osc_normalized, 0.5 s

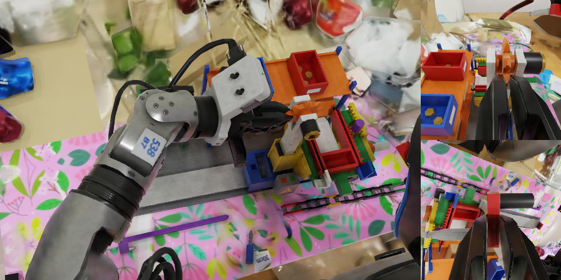R 167 -158 215, -13 38 -92, -36 84 40, 10. L 267 -28 199, -4 -96 -28, -100 4 0, 5. Camera 20 194 715, 40 -21 -89, -28 -95 10

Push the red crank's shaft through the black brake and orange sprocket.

[-0.006, 0.010, 0.030, -0.209, -0.092, 0.507, 1.00, 0.000, 0.000, 0.000, 0.000, 0.000, 0.000, 1.00]
